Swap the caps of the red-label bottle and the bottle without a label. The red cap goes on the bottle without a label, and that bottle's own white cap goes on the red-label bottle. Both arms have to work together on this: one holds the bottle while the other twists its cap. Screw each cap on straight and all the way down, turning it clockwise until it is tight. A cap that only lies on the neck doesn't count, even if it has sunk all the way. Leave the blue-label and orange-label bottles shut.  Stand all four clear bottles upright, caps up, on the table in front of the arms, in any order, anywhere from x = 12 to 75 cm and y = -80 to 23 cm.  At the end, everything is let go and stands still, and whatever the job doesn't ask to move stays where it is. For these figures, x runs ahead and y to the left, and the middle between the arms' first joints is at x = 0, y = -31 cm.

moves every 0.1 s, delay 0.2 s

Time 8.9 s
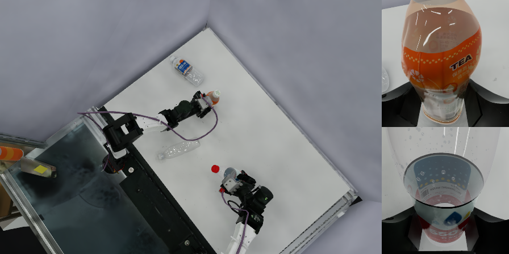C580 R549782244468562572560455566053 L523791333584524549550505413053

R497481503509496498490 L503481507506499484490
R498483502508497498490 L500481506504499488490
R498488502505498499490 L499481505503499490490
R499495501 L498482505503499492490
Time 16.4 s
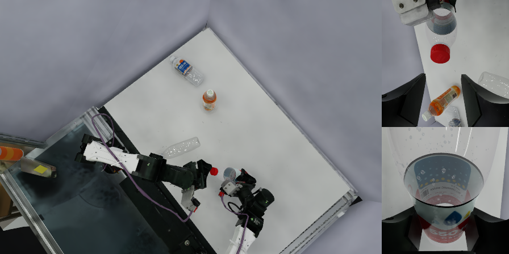C580 R548777246466556576556448564052 L513742249575565486435568466052

hold
L501499499
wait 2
L504500499
L507502499500499500500
L513505498
L518509498
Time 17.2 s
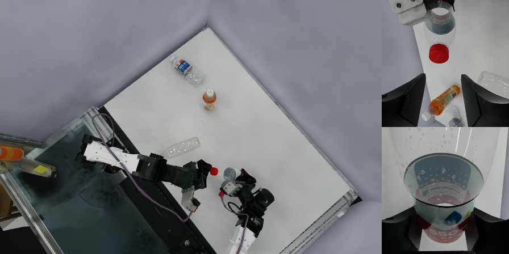C580 R548777246466556576556448564052 L513742249574566487434568467052

L520510498499499500500
L522509498
L519504499498499497500
L516500500498499496500
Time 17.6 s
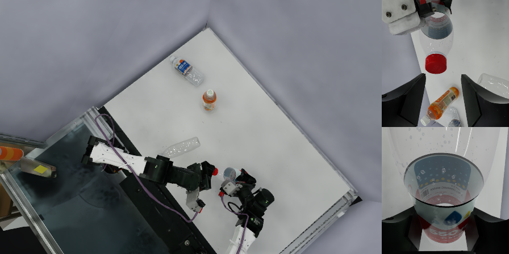C580 R548777246466556576556448564052 L517747248572568487432566468052

L511496501498499496500
L508495502498499496500
L506495502499499497500
L506495502499499497500
